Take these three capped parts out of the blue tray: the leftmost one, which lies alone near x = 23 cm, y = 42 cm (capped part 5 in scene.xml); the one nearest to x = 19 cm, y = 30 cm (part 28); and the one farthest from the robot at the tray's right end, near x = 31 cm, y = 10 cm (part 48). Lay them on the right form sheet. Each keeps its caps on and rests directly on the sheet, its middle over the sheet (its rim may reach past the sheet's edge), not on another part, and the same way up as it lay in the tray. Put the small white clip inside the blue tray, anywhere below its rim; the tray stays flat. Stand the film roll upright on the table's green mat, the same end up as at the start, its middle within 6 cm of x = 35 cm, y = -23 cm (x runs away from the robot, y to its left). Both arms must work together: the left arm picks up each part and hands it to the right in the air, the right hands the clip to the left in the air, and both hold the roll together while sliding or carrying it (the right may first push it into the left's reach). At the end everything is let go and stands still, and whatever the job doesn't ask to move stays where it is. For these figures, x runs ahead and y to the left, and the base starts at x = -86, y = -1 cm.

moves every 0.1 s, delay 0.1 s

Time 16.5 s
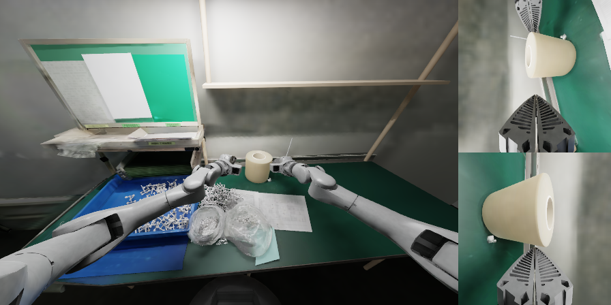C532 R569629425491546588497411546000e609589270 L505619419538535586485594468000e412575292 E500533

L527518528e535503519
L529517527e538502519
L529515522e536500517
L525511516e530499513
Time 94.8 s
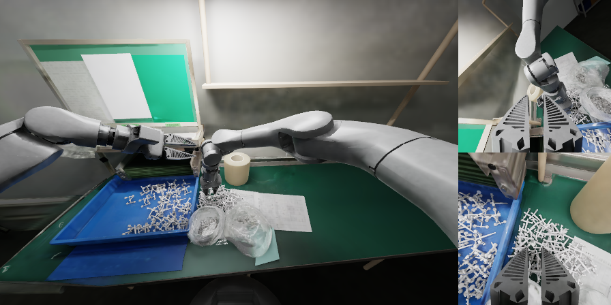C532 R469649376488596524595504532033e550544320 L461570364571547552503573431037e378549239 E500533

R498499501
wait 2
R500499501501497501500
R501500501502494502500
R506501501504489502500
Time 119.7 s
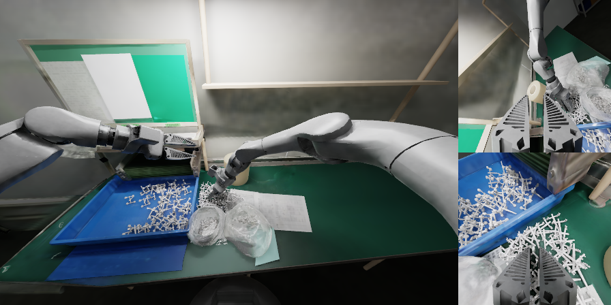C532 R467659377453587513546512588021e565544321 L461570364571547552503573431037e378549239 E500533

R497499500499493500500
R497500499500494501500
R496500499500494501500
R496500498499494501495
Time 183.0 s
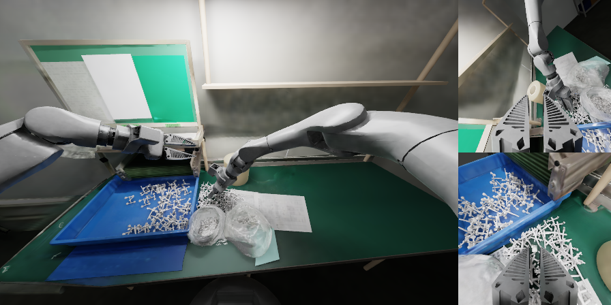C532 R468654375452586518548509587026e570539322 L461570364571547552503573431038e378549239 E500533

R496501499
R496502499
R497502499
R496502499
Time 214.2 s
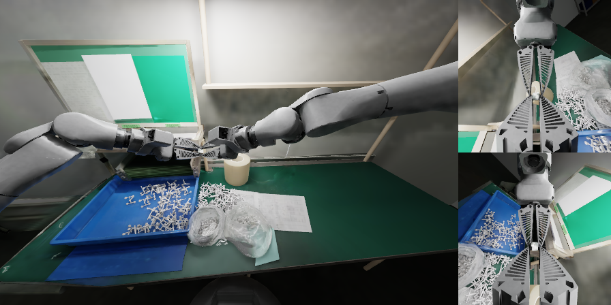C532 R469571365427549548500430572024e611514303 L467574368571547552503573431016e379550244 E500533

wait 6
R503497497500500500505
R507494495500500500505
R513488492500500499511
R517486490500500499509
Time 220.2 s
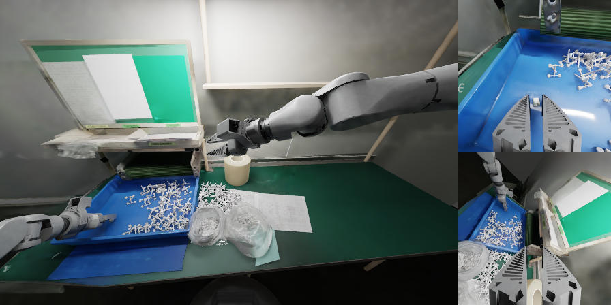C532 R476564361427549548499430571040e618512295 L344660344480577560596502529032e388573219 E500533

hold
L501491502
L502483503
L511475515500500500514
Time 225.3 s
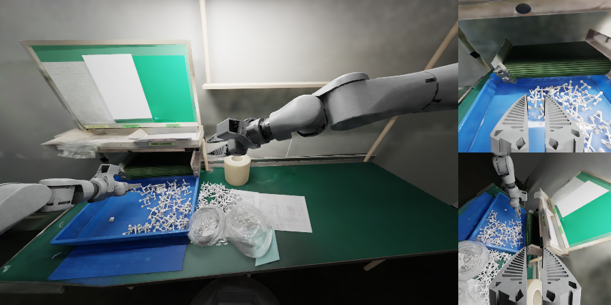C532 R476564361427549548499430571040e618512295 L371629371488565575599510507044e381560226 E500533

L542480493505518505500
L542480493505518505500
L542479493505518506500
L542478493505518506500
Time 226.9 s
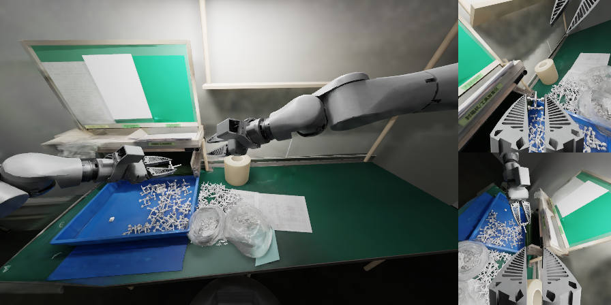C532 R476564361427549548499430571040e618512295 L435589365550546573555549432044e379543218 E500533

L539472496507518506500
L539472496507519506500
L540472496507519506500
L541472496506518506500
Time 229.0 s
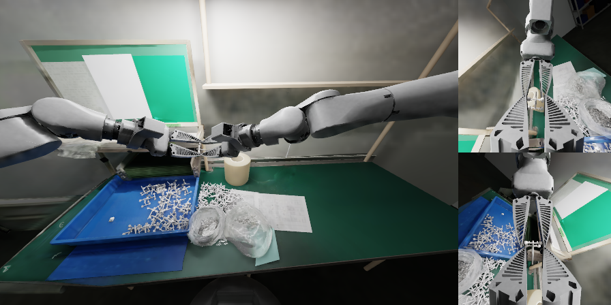C532 R469568365423545546503431572040e614516300 L469566361575546547505567426044e379528240 E500533

R499501499
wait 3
R500501500500500500495
R500501500500500500495
R500500500500500500492
R500500500500500500492
R500500500500500500492
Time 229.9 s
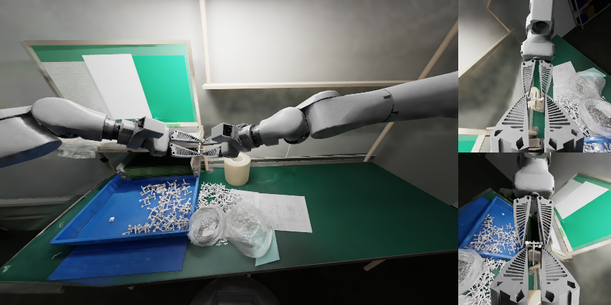C532 R469568365423545546503431573031e614516300 L469566361575546547505567426044e379528240 E500533

R500500500500500500492
R500500500500500500492
R500500500500500500492
R500500500500500500492
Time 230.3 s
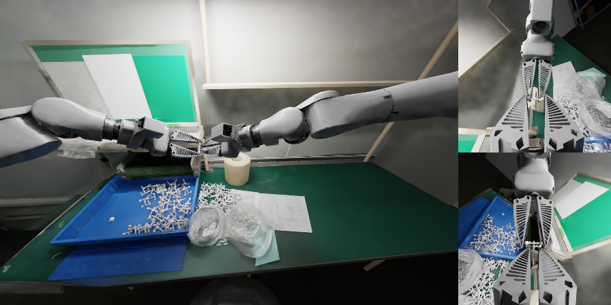C532 R469568365423545546503431573017e614516300 L469566361575546547505567426044e379528240 E500533

R500500500500500500494
R500500500500500500495
R500500500500500500495
hold
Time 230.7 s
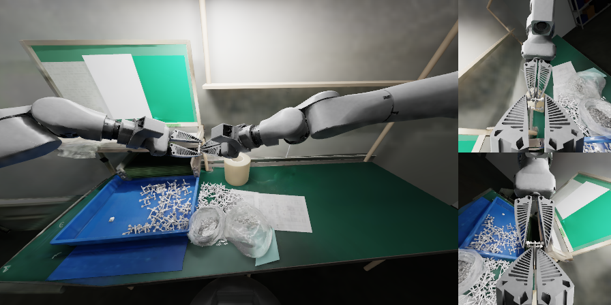C532 R469568364423545545503431573004e614516300 L469565361575546547505567426044e379528240 E500533

hold
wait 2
R500499501501501500506
hold
hold
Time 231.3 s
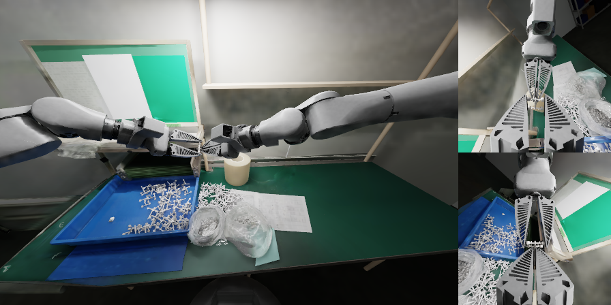C532 R469568364423545546503431572003e614516300 L469565361575546547505567426044e379528240 E500533

hold
hold
L500501500500500500521
L500501500500500500521
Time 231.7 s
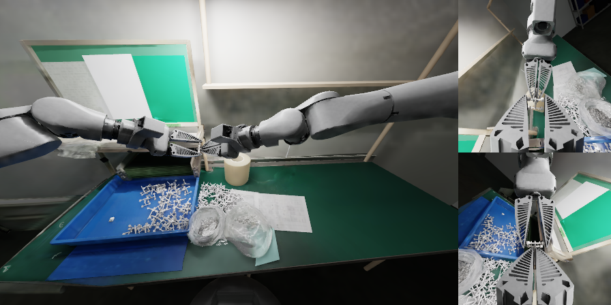C532 R469568365423545546503431572003e614516300 L469565361575546547505567426047e379528240 E500533

L500501500500500500514
hold
hold
hold
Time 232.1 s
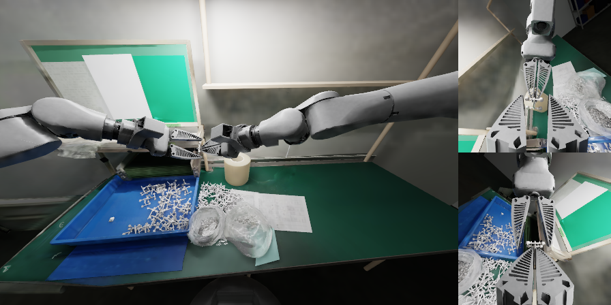C532 R469568365423544547504431572003e614516300 L469566361575546547505567426063e379528240 E500533

hold
L496496498
L492493496
L486487494
L482484492
L483485493501499499495
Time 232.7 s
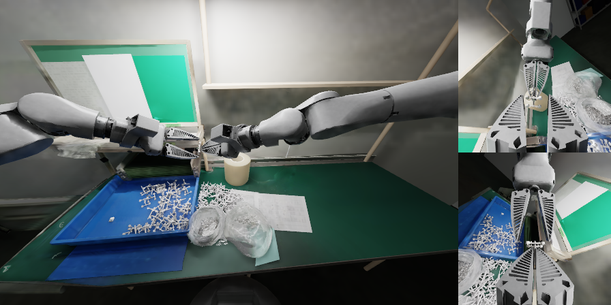C532 R469568365423544547504431572003e614516300 L466563358575547546504567426063e378530238 E500533

L487488496500499499495e499513494
L493493498500500500492e499509499
L497492501501500500492
L499496501501500500492
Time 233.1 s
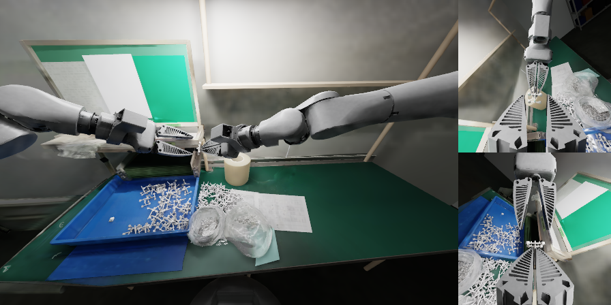C532 R469568365423544547504431572003e614516300 L462560356575547546504567426054e378534236 E500533

L499499501500500500492
L499499501500500500492
L499499501500500500492
L500499500500500500492
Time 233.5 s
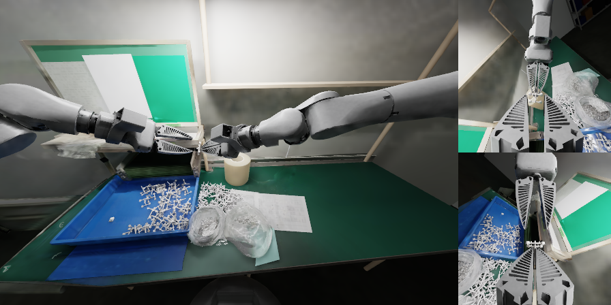C532 R469568365423544546504431572003e614516300 L461559357575547547504567426040e378534236 E500533

L500500500500500500492
L500500500500500500492
L500500500500500500495
hold
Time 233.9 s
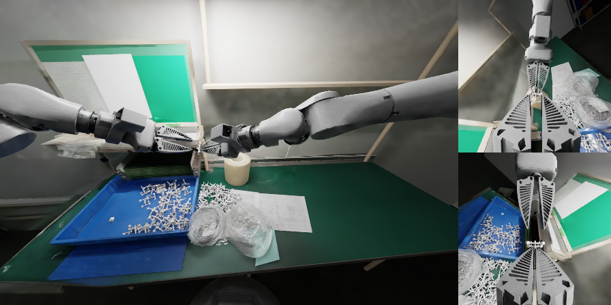C532 R469568365423544546504431572003e614516300 L461559357575547547504567426028e378534236 E500533

hold
hold
R503504503498500501500e502503499
R510516509493503503500e505509496
R523532520488507506500e510516492
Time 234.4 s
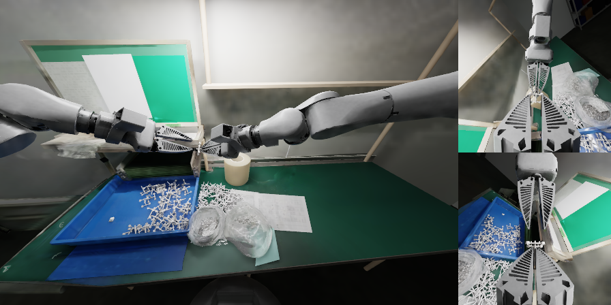C532 R470570366423545546505433574003e616518299 L461559357575547547504567426027e378534236 E500533

R536550526482510509500e514524487
R549562531479514512500e517529482
R563572533478517513500e518532477
R577582529478520514500e519532472
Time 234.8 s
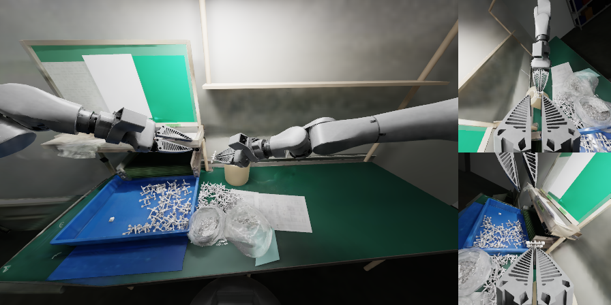C532 R484589375424547546523454586003e620526294 L461559357575547547504567426027e378534236 E500533

R590588522479522514500e518531468
R600591511482523512500e517529465
R606589499485523509500e515525463
R606583486487521506500e513520463
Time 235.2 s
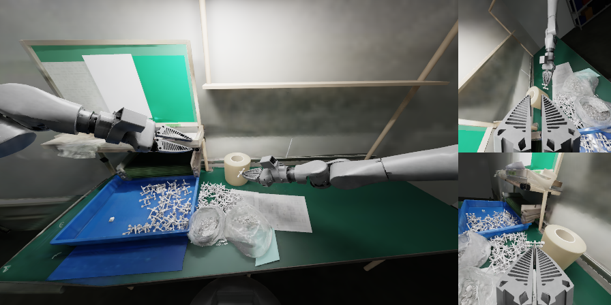C532 R520623383431548554554484583003e627537282 L461559357575547547504567426027e378534236 E500533

R600572477490519504500e510516466
R587559473493516502500e507512471
R566543474495512501500e505508478
R541526482497507501500e503505486
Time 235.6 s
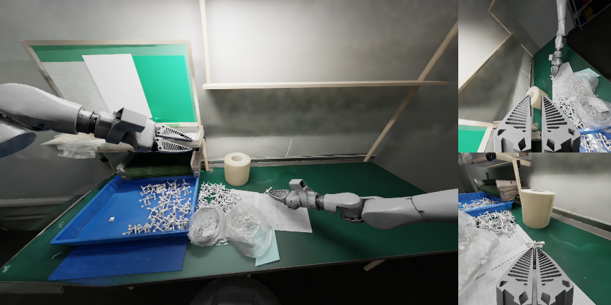C532 R556650376442553563572497569003e631542271 L461559357575547547504567426027e378534236 E500533

R518512491499503500500e501503494
R506505495
R503503497
R502502497
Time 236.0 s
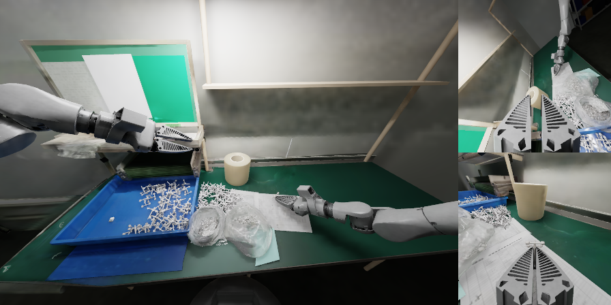C532 R563654373445553564575499566003e632543268 L461559357575547547504567426027e378534236 E500533

R502502498
R502502498
R501501499
hold
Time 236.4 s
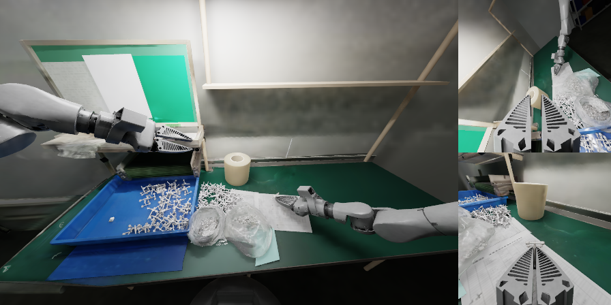C532 R563654373445554564575499566003e632543268 L461559357575547547504567426027e378534236 E500533

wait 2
L499501502e500501500
L494505506499498499500e500502502
L486510512497496498500e500504504
L479516518495494498500e500505507
L472519524493492498500e500505510
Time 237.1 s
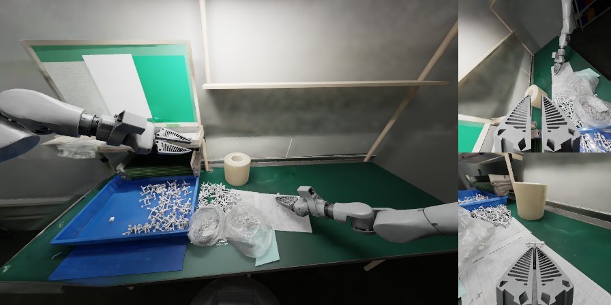C532 R563654372445554564575499566003e632543267 L457564360574547547508564423027e378535237 E500533

L466525527492491497500e500505512
L461529529491490497500e501506514
L457535528490489498500e501506516
L453538528489488498500e501505517
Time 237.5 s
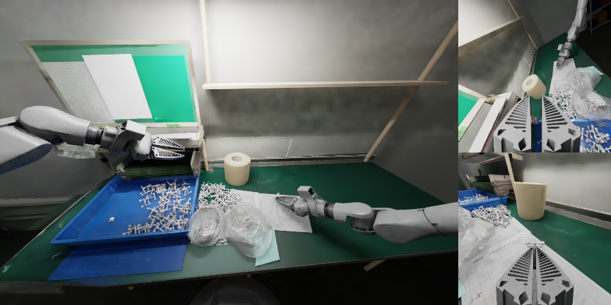C532 R563654372445554564575499566003e632543267 L445576368571550549520553417027e378537242 E500533

L450544526488488498500e502505518
L447546524487487499500e502504520
L445546520487486500500e502503519
L444547515487486501500e502501519
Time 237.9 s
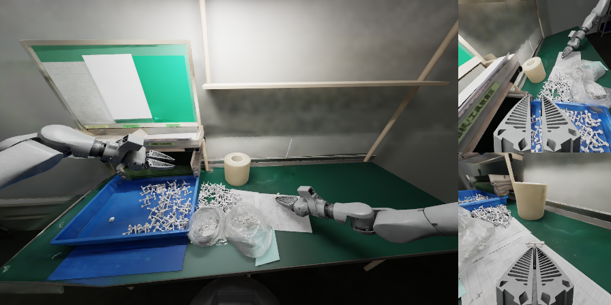C532 R563654372445554564575499566003e632543267 L424600376563560550537533413027e378540250 E500533

L442550509486486501500e502500520
L441546504486487501500e503499520
L441542500487487502500e503498519
L442536498489487503500e502497516
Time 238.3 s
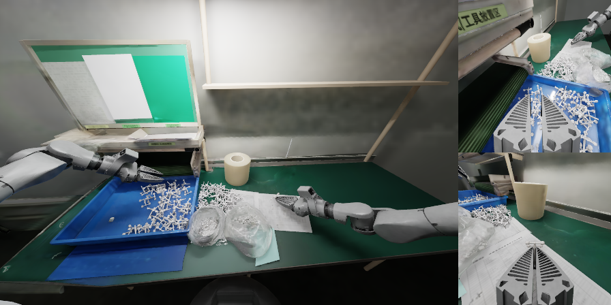C532 R563654372445554564575499566003e632543267 L405621375556570546550516415027e379541257 E500533

L444534492489487503500e502497514
L446530488489488503500e502496513
L450525486490489504500e502496512
L455518488492490504500e502495510
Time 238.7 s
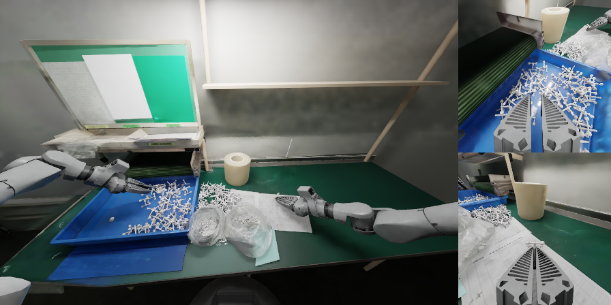C532 R563654372445554564575499566003e632543267 L384638368546579541563504422027e380540263 E500533

L461515486492491503500e502496509
L466510488494492503500e501496507
L476506492496494502500e501497505
L484503495498496501500e501498503
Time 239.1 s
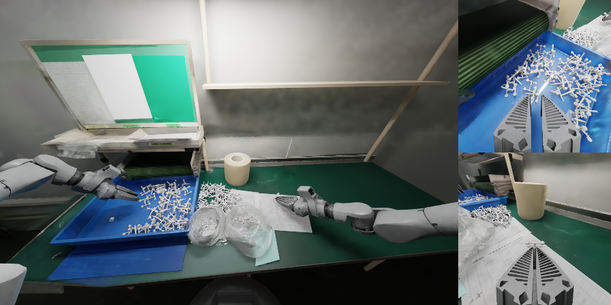C532 R563654372445554564575499566003e632543267 L371645362539585536571498429027e381539266 E500533

L491499499e500499502
L496499500
L498500500
L498500500
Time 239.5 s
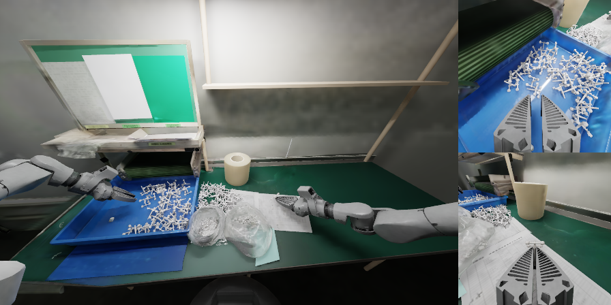C532 R563654372445554564575499566003e632543267 L369645361537585536572498431027e381539267 E500533

L498500500
L498500499
hold
R500502500 L501505502
R500504500 L504510504
R501506500 L505514505
R501506502 L505514506
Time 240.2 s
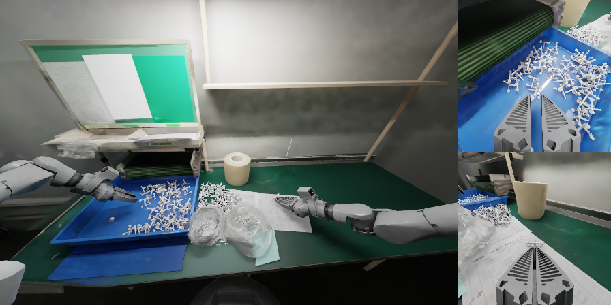C532 R563655372445554564575499566003e632543268 L369647362537585536573498431027e381540267 E500533

R501504502 L504509504
R500504501 L505508505
R500504502 L505511505
R501505502 L506513505500501500495
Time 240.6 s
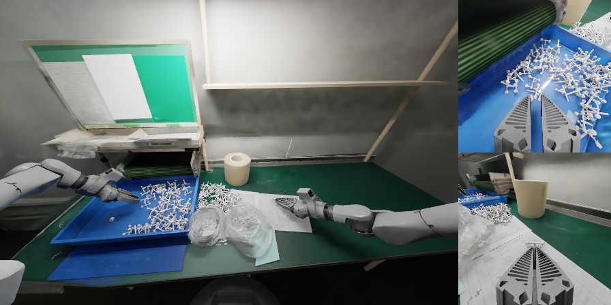C532 R563657372445554564575499566003e631544269 L371651363537585536573497432027e382542269 E500533

R501505502 L505512506500501500495
R501503502500500500517 L504507504501501500492
R500501502500500500517 L504502502501501500492
R500500502500500500512 L501501501500500501492
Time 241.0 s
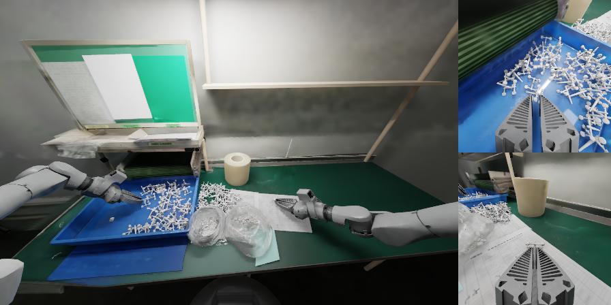C532 R563658372445554564575498566012e631545270 L372655365537585536572497431017e383544271 E500533

R500500502 L500500501500500500494
R500500502 L499500500500500500495
R500500502 L500500501500500500495
L501500501500501500495
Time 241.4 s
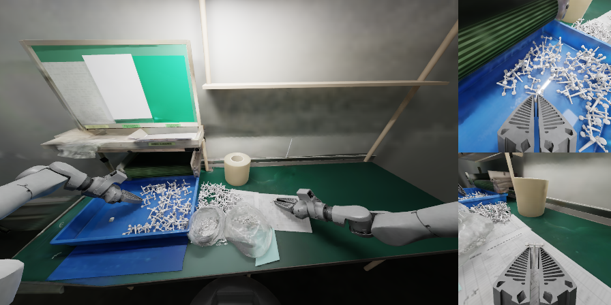C532 R563658372445554564575498566019e631545270 L372655365537585536573498431007e383544271 E500533

L500500500500500500495
L501500500500500500495
R502493498 L500494500500500500506
R504486496 L498488500
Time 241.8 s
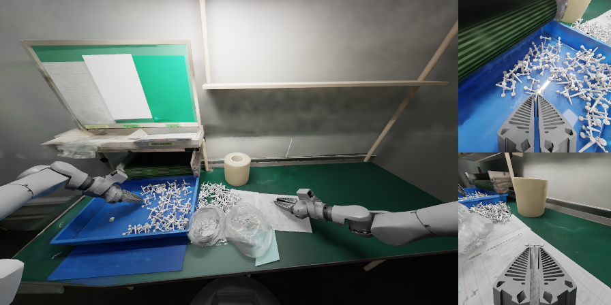C532 R563658372445554564575499566019e631545269 L373654365537585536572498431007e383544271 E500533

R505474495 L499477500
R505465496 L500469500
R503465502 L499471500
R502468508e500501472 L498478500
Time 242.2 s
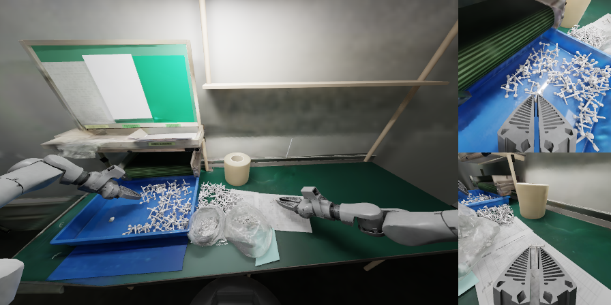C532 R565650368445555563575499566019e633542260 L373646365537585536572498431007e381540268 E500533

R501481506e499502484 L499488500
R500490505 L500495500
R499498501
R499501498
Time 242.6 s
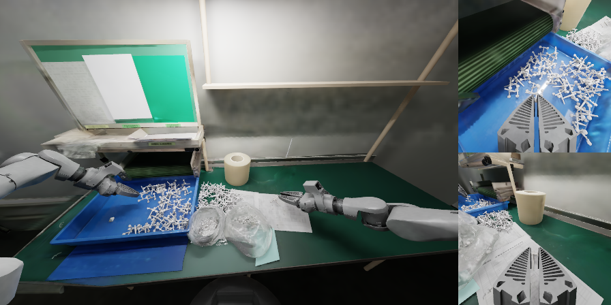C532 R566644371445553564575498566019e633542254 L372642365537585536572498431007e381538267 E500533

R499501498
R499501498
hold
hold
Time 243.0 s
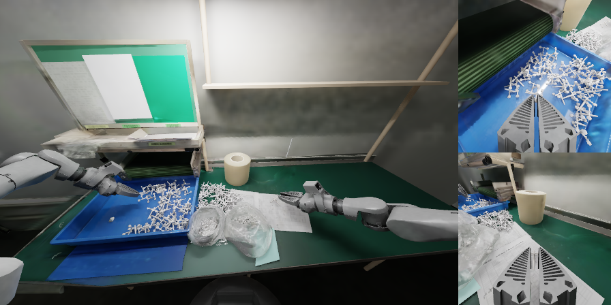C532 R565644370445554564575498566019e633542254 L372642365537585536572498431007e381538267 E500533

hold
L505499502501501500500e500500499
L518496507502504499500e500502499
L536493513504509499500e500506499
L556490518507513498500e500509498
L574487517509517496500e500512496
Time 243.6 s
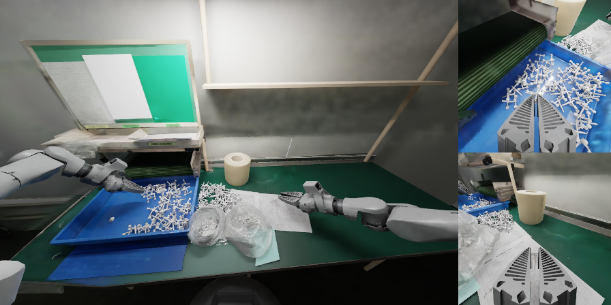C532 R565644370445554564575498566019e633542254 L382638370541583538567501425007e381539266 E500533

L584480515511519496500e500515495
L590472512513521497500e500517492
L592466505515521497500e500519489
L590459498517520497500e499520486
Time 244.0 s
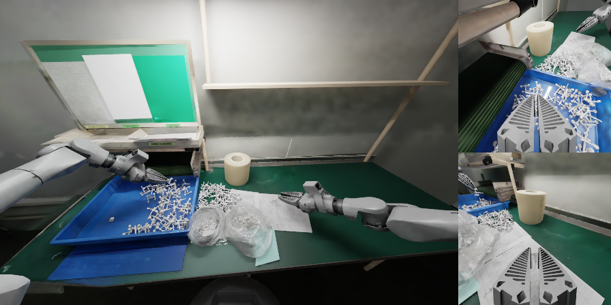C532 R565644370445554564575498566019e633542254 L414625378555574539546513412007e380544263 E500533

L585455489518519498500e499520483
L577452482518518499500e499520481
L567450477519517499500e499519479
L556451474519514500500e499518477
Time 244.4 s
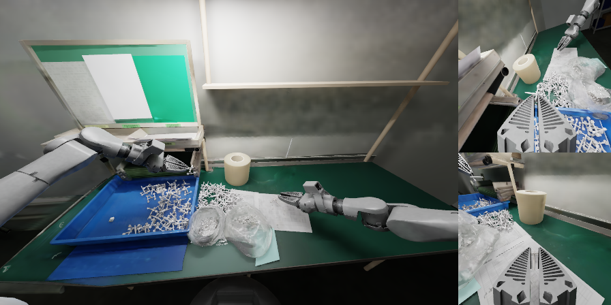C532 R565644370445554564575498566019e633542254 L446602376566562543523537410007e380550256 E500533

L546455471518511501500e499516475
L537461470517509502500e500514476
L528468472515508503500e500511478
L522476476512506503500e500509482
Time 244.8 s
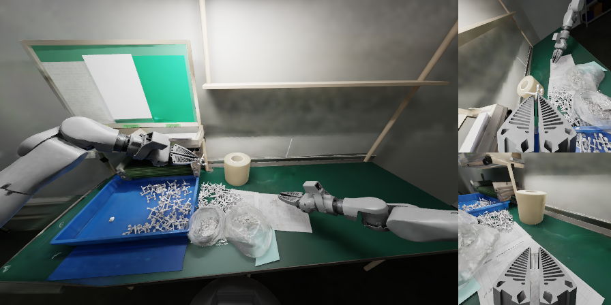C532 R565644370445554564575498566019e633542254 L462582367571552547509560420007e380556247 E500533

L515483482508504502500e500506486
L509491489505502501500e500504492
L503497496e500503496
hold
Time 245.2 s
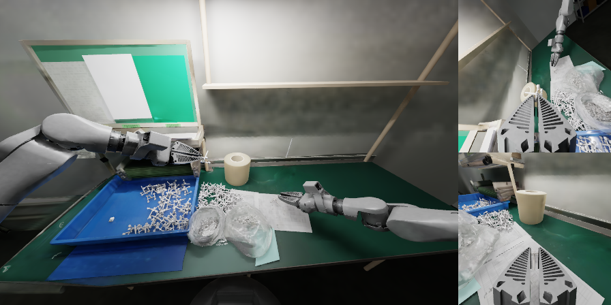C532 R565644370445554564575498566019e633542254 L467576360572550549504568426007e380558242 E500533

hold
hold
hold
hold
R490488510501499501500e500497507
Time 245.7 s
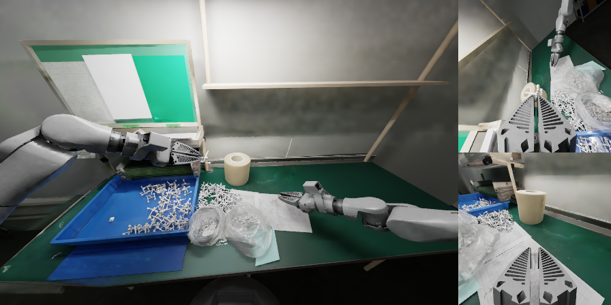C532 R565644370445554564575498566019e633541256 L467576360572549549503568427007e380558242 E500533

R462455534505496501500e501490521
R423409555511491501500e499477540
R386375550514485499500e496463553
R421416525509489499500e496473535
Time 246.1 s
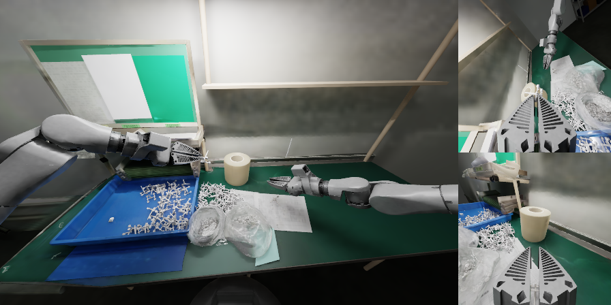C532 R545621383439547564570493571019e633536264 L467576360572549549504568427007e380558242 E500533

R410416499509486496500e491465536
R386404473511481491500e484449543
R411424473510484493500e487460531
R427451451508484489500e484458525
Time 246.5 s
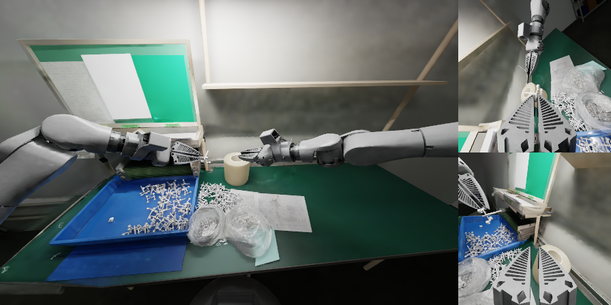C532 R506584381429542557553478582019e628520279 L467576360572549549504568427007e380558241 E500533

R427458434510482484500e478450524
R432464424511480483500e476447521
R466489447507488487500e483465511
R488497477503495494500e492484504
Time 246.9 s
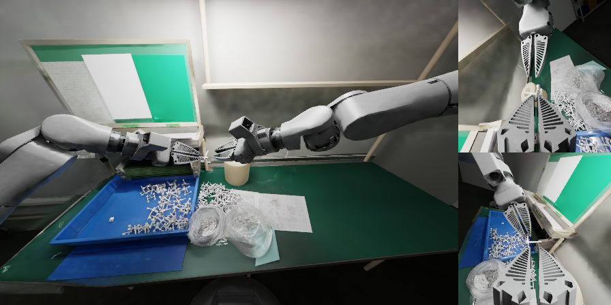C532 R481570357426549546528460587019e621505287 L467576360572549549504568427007e380558242 E500533

R497500494
hold
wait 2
R499499500500500500508
R499499500500500500508
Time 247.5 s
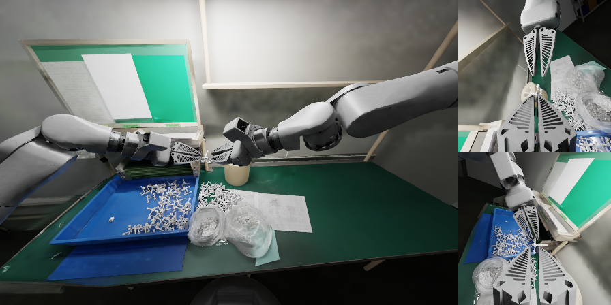C532 R480569353427551545524458587021e620501288 L467576360572549549504568427007e380558242 E500533

R499499500500500500505
hold
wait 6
R495504506499500500500e494498508
R483513514496500500500e481495524
